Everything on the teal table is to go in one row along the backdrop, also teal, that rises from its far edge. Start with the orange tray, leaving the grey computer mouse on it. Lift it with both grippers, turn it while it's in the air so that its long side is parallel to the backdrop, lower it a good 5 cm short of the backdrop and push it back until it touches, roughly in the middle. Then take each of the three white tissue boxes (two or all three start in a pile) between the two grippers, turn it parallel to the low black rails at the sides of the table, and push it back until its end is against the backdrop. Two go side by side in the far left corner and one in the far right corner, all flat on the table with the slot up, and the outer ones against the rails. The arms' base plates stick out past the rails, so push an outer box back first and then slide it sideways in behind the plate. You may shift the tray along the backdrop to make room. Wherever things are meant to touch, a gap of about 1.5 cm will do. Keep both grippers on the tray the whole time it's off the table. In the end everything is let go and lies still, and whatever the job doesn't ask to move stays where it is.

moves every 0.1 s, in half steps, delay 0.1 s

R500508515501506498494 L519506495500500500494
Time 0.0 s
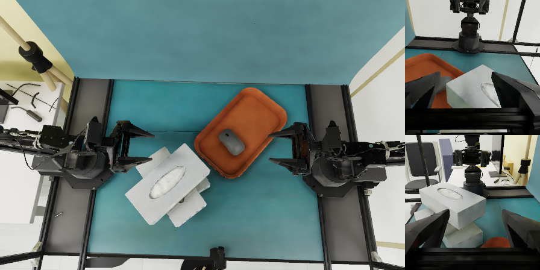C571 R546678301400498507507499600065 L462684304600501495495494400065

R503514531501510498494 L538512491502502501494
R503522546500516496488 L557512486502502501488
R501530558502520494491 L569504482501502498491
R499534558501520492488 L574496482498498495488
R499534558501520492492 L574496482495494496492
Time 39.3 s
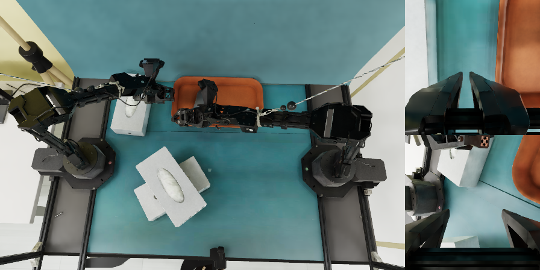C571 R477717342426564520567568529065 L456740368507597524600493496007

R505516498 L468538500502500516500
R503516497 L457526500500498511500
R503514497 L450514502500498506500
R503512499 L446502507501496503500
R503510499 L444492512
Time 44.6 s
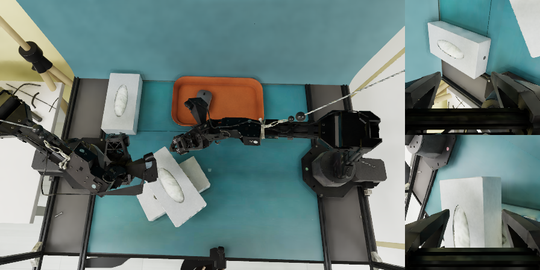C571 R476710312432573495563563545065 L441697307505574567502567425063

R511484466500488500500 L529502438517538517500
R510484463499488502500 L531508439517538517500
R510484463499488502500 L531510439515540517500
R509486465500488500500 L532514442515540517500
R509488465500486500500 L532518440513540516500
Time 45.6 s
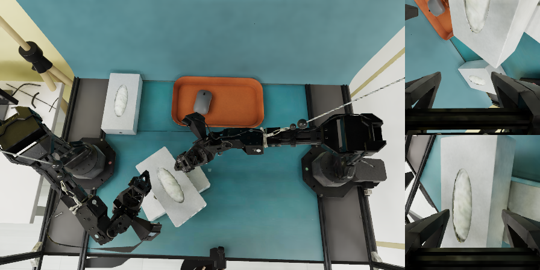C571 R480713297437575483558561554065 L453706283525565571441569458063

R505488481499492502500 L519514469509522506500
R505490483499492502500 L521512469509522506500
R505492483499492502500 L520514467508524507500
R504490484501494503500 L515510472505520504500
R504494489502496501500 L513504477504516501500
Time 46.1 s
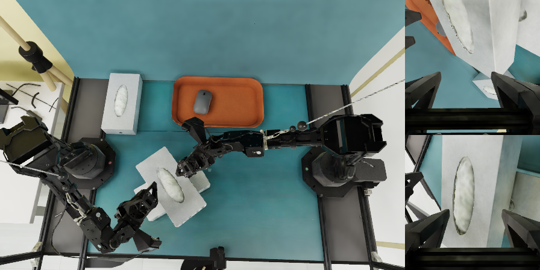C571 R480714293438576479555561557065 L457711277532564570429565473063

R504494491502496501500 L512502481504514501500
R504494491499496502500 L512502481504512501500
R503496493 L509502482504512501500
R503496493500494500500 L509502482502512501500
R501494492502494501500 L510502480502512501500
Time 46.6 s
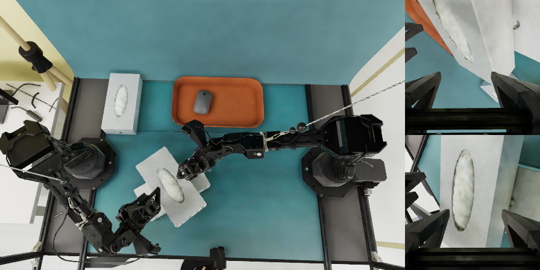C571 R481715292439576478554561558065 L458713274535563569425563481063

R502494494 L508498484503510499500
R500492496 L504494489501506498500
R499492497 L503492493
R499494497 L503494493
R501492498 L502492494
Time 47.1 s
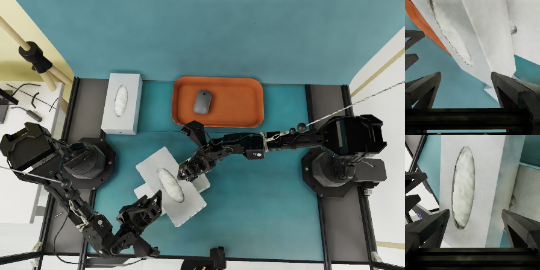C571 R481715291440576477554560559065 L459714272537563568423562484063

R499492497 L502492494
R498494499 L501494496
R499494497 L500496496
R500494500 L500496500
R497492501
R497494501
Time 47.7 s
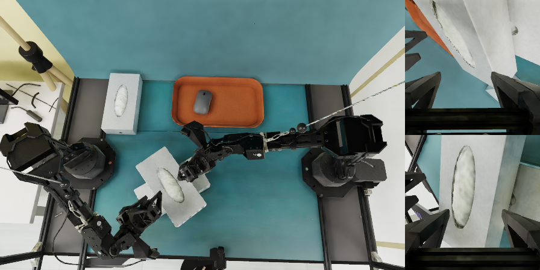C571 R481715291440576477553560559065 L460714271538563568423562485063

R499494502
R499494502
R499496502
R499494502
R497494501
R497494501
R499496502
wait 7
R501528498 L501522503
R500554496499500497500 L502544505503500499500
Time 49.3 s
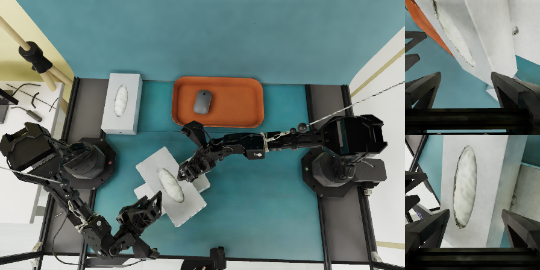C571 R481714290439576477553561560065 L460714271539563567424563485063

R501576492 L505560509
R502588490498500493500 L507570514507500505500
R493568484500498494500 L511554515505500504500
R487544480500498496500 L513538520505498504500
R485522473 L516520524505498504500
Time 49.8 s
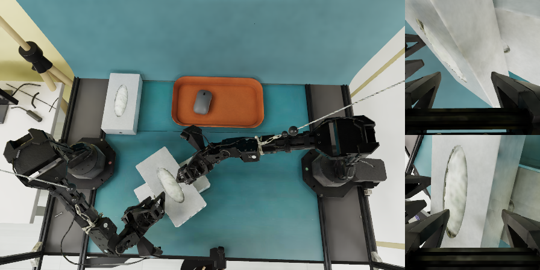C571 R479723289438575476552561559065 L462722272540563567425564484063

R481506471500498500500 L516510526506498502500
R486502464499496502500 L518504526506496502500
R488500459499494502500 L515502527506496502500
R492486456499494504500 L520494531506496500500
R492472454498494506500 L525486536505496498500
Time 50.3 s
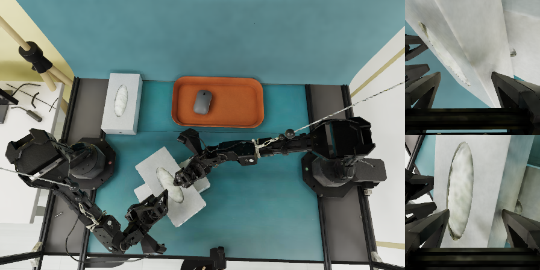C571 R477722287438575477551561560065 L463723274539563567425564484065

R507452466498496506500 L538462541
R520434476497498507500 L549440545500498496500
R533428492497500507500 L561432558
R543444504497502503500 L568436568500498496500
R549466513497506501500 L576454575502502494500
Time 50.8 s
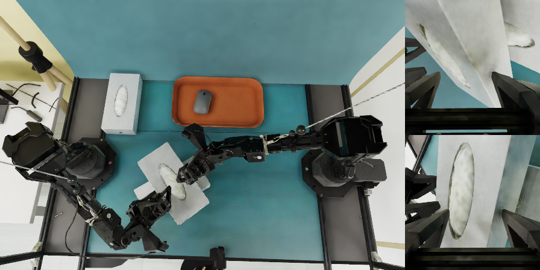C571 R481714290437574478552562559065 L467716277539565566423562485065

R554484517497506501500 L579468578502504494500
R554496517497506501500 L579478577504504495500
R553502519497508501500 L579480578504504495500
R553506519497508501500 L580482575503506497500
R553506519497506501500 L580482575501508496500
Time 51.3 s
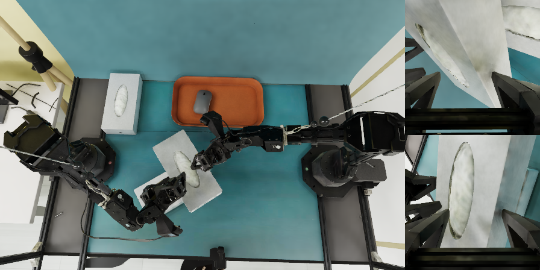C571 R495711301436575483557562555065 L480713289541566563422561488065

R554508521497506501500 L581484573503508497500
R554508521496508500500 L582486571503508497500
R554508521496508500500 L582486569503508497500
R552510521496508499500 L581492568505508498500
R552510521498508499500 L581492568505508498500
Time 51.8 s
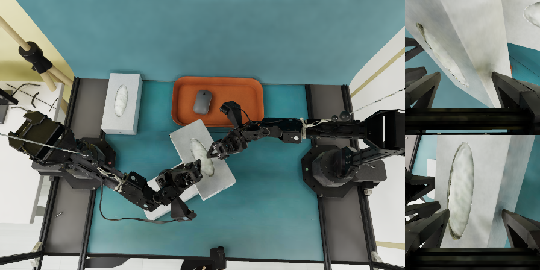C571 R508712310434574487560562550065 L493713299544568559420559492065

R554512521496508499500 L582490565503508497500
R552508521496508500500 L583488563503510497500
R554510521496508499500 L580488564503510497500
R554512521494508498500 L581488562503510497500
R553512519494508498500 L582488558503512497500
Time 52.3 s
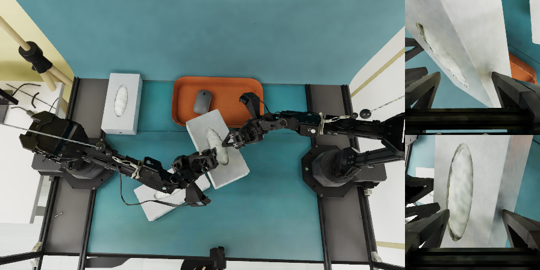C571 R522712319434575493564561546065 L505712309547568556419558497065

R553512519494508498500 L580488558501512498500
R551512518494508500500 L580488553501512498500
R552514516494508498500 L581486551501512496500
R552514516493508497500 L580488549500512494500
R550514515493508495500 L579486546502514490500
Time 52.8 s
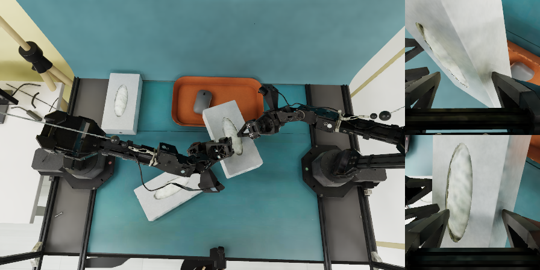C571 R534712327434575498568561541065 L517712318549569553418557502065

R551514518493508495500 L580484542503516488500
R550516515493508495500 L579482540503518488500
R550516515493508495500 L580480536503520486500
R549516513493508495500 L580480532503520486500
R549518513491508494500 L580476527502520484500
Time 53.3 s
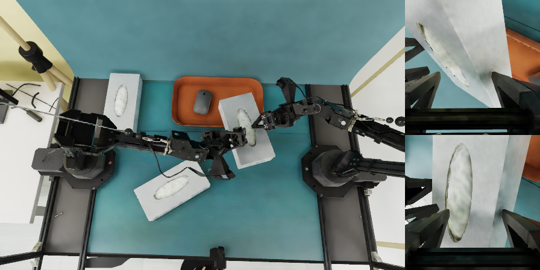C571 R547712334435576504572559535065 L530713327556567549420559510065

R549518513491508494500 L580474525502520484500
R549520513491508494500 L580474521502522484500
R548518510491508494500 L579472518500522483500
R548518510491506496500 L580472514500522483500
R546518509489506496500 L580470510500522483500
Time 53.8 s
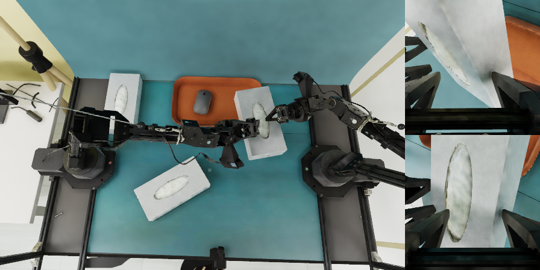C571 R561713341438578510577557530065 L542713335564563544424563520065

R546520509489508496500 L579472507500522483500
R544524509488508497500 L580474506500520483500
R545530507488508497500 L579478501500520483500
R543538506487508499500 L579486497499522480500
R543546506487508499500 L578494494499522480500
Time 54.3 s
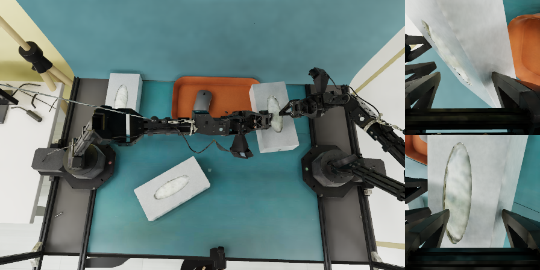C571 R574715346443581515581553524065 L555714341571560537430565528065

R539550505487508501500 L576500491499522480500
R537554504486508503500 L575500489498520482500
R530552501486506503500 L571498483498520482500
R523548501486506503500 L565494478498518482500
R507536494485504505500 L548482472500514483500
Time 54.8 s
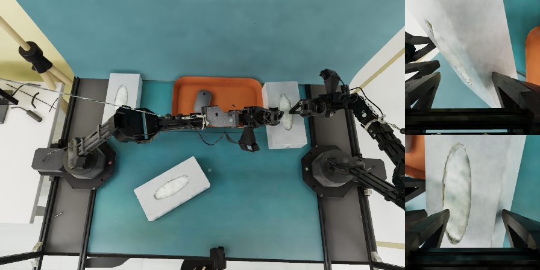C571 R587723351447583520585550518065 L567722347577556529437569536065

R502532490487502506500 L544476470500512483500
R502534490487502506500 L544476466500514485500
R497528490486500507500 L539472466500512485500
R495526490486500507500 L537468465500510485500
R494526489486500507500 L537468461500512485500
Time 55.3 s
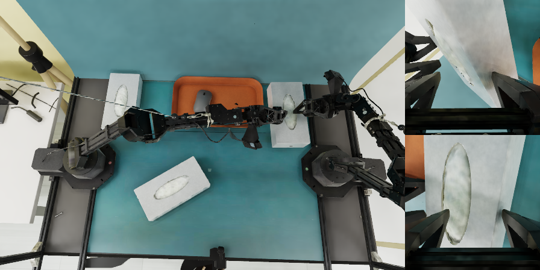C571 R591726352448583521586549515065 L571725349579555527439570537065

R494528487486502507500 L537470461500512485500
R489524485488500508500 L533466459500510485500
R489522485488500508500 L533464459501510486500
R491524486486500507500 L533466459501512486500
R490526487486500507500 L534466458500512485500
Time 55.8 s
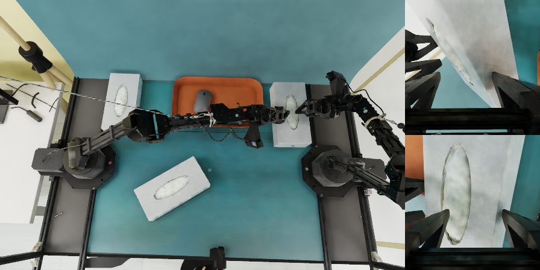C571 R594728353450583522586549514065 L574727350580554525441571539065

R486524486488498508500 L530464456499510487500
R481518484488498508500 L527460455499508487500
R479516481487498510500 L523456453501508487500
R478514480487496510500 L523456453501508487500
R479514483487498510500 L523458453501508487500
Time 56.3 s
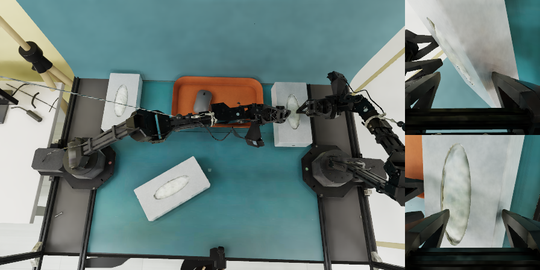C571 R595730354450584523587548513065 L575728351581554524441571539065

R478514480486498509500 L521458452501508487500
R478516480486496509500 L521458452501508487500
R478516480486496509500 L521458452501508487500
R478514480486498507500 L522456451499508487500
R478514480488496508500 L522458451499508487500
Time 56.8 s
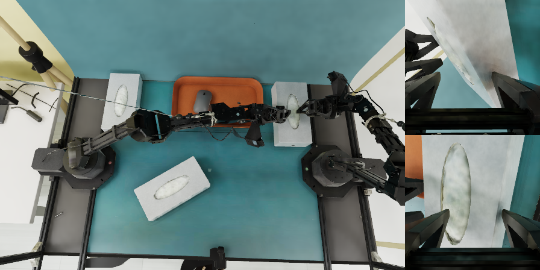C571 R595730354450583522586549512065 L575728351581553524441571540065

R478514480486496507500 L522458451499508487500
R478514480488496508500 L522458449499508487500
R478514480488496508500 L521458452499508487500
R478514480486496507500 L522458449499510487500
R478514480486496507500 L521458452499508487500
R478514480488496508500 L522458451501508487500
R478514480488496508500 L522456451501508487500
R478514480486496507500 L522456451501508487500
R478514480486496507500 L522458451499508487500
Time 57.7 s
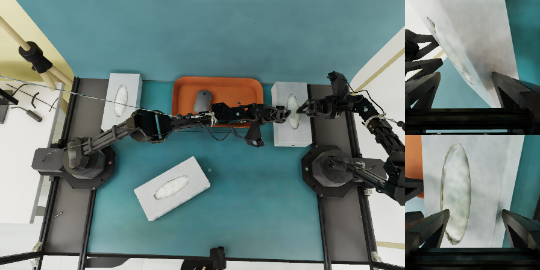C571 R595730354450584522586549512065 L575728351581553524441571540065

R478532479486498507500 L520480450498510488500
R481548477486498507500 L519504452498510488500
R483558478488500508500 L514522458499508491500
R485558479488502508500 L511534466500508494500
R486544497489502506500 L514516482500506494500
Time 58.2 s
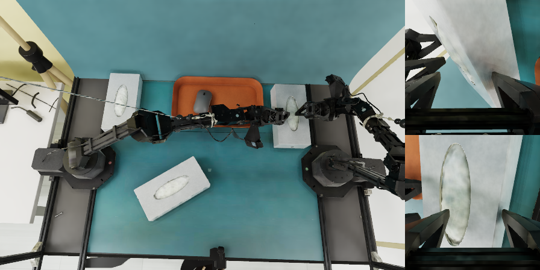C571 R596736353450584523587548512065 L576733350582553523443571540065

R489530517491502505500 L516500498498506493500
R489520534491500505500 L517484517499504491500
R486510546491498505500 L516474536499502491500
R488510542491496505500 L514472536499502491500
R488508536491496505500 L512472529499502491500
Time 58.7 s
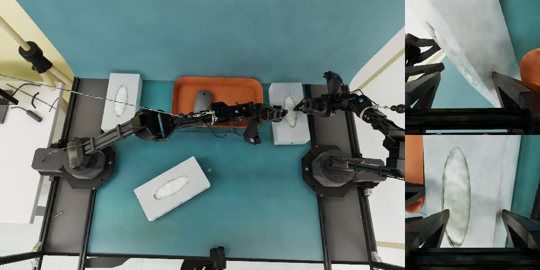C571 R596738361450583523587549510065 L576737356582553522443571541065

R493508528492498503500 L509472521499502491500
R496508520492498503500 L505476519498502493500
R503512510492500503500 L500458517499500491500
R509514506493502502500 L493436523502498490500
R507498498493504495491 L480428522501496492500
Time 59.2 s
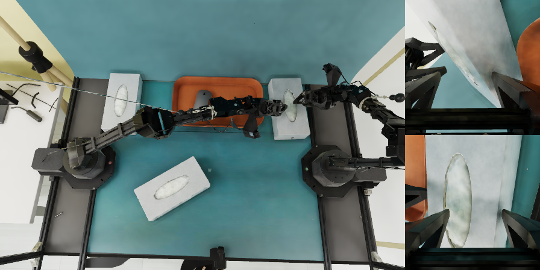C571 R597737367450583523586549511065 L576737361582553521443571541065

R506482496494504489491 L468416522500496494500
R490468494494504483484 L458412507500498494500
R474466494494502478488 L451414494500498496500
R451484494494500478486 L446430474500500500500
R439500495495500479491 L445444459501500503500
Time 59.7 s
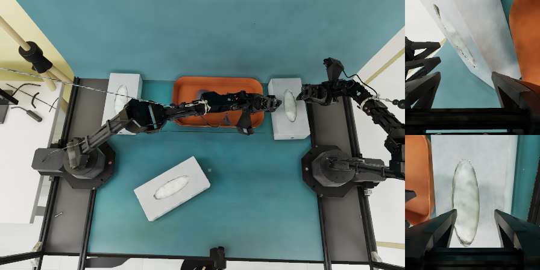C571 R595730368460588525592540506044 L567729361581555522441570541065

R430512498495500479488 L444458452500500504500
R429516500497500481492 L446464442500502504500
R429520500495500481488 L445464444500502504500
R429524500494502478492 L443464449500502504500
R429526500494500478489 L443464454501502503500
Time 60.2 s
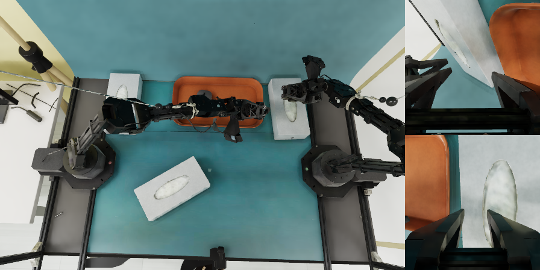C571 R580729368472593526596528503026 L554726352576562522435565540065

R429524500495500479492 L441464458501500503500
R434524500496500477489 L442466456500500504500
R434524500494502476493 L441472453502502507500
R445532498494500476494 L445474455502502505500
R458538498494502476500 L448478458500502504500
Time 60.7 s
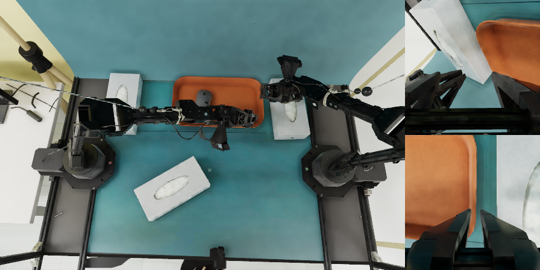C571 R563731369486596525599514500008 L540723343571567522431560541065

R481552499494504476500 L461480467501502503500
R497562497496502477500 L473484476
R517568494496502477500 L486486486
R527568491495502479500 L494488489
R540560490494502483500 L499490491
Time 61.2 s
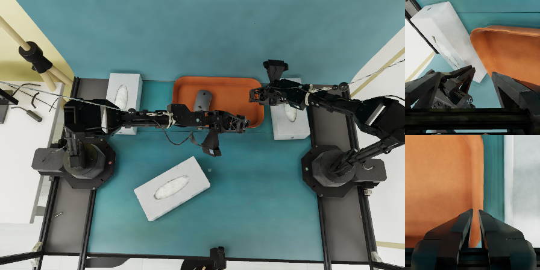C571 R561738369497597525600503498006 L535721339569569523429557542065

R549550489493502486500 L498488493
R554536493493504491500 L498490493
R555526498495504491500 L498490493
R544516498498504495500 L500492494
R536514495 L501494496
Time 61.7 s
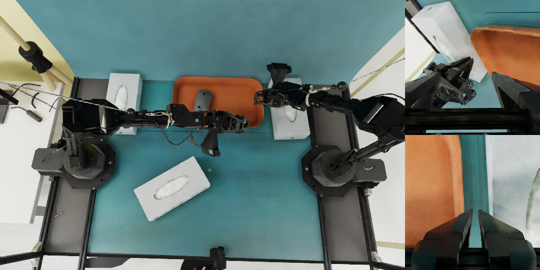C571 R568743369502597524600499497006 L535721339569568522430558542065

R535518494496500494500
R535518494496500494500
R536520495494502493500
R537522493494502493500
R538522491494502493500
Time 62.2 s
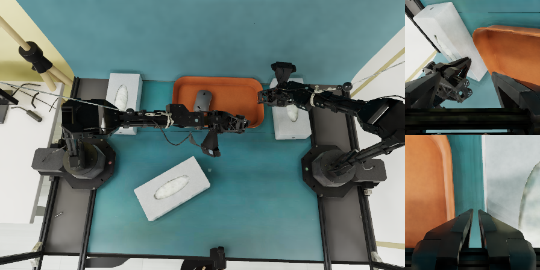C571 R571742370501597525600500498005 L535720338570568522430559541065

R532522491494502493500
R528522489494504493500
R521522489494502493500
R521522491494502493500
R520522488494502493500
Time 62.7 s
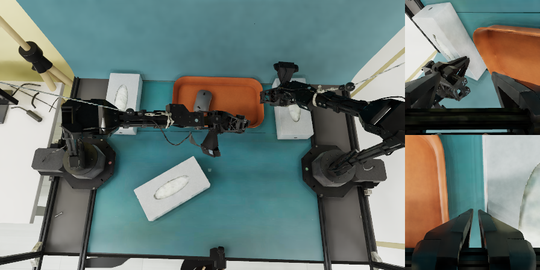C571 R573742370501597525600500497005 L535720338570568522430559541065

R520522488494502493500
R518518492496502494500
R513516494495502496500
R508510497
R505506498
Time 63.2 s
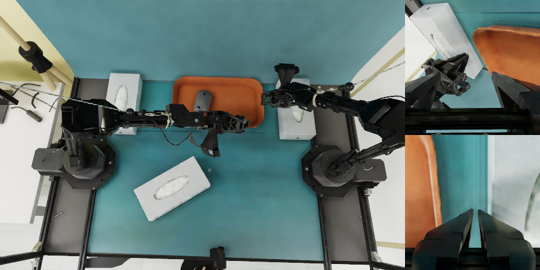C571 R575744369503597523600498497005 L535720338570568522430559541065

R503504499
R503504499
R488490497 L493504502493492506500
R474480494 L485514500487484510500
R460460486499498502500 L478506496480476512500
R445444482503496508500 L475496488479474511500
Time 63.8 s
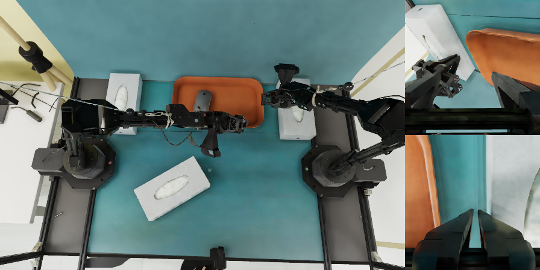C571 R575743368506598520600495495004 L532723338564573523424557532065

R436438472505496521505 L474484485479474509500
R432440467506498535505 L474480483480474507500
R432452460507498543511 L474482485480472507500
R433462452505496547509 L474486485479472509500
R433470448505494547513 L472484485479472509500
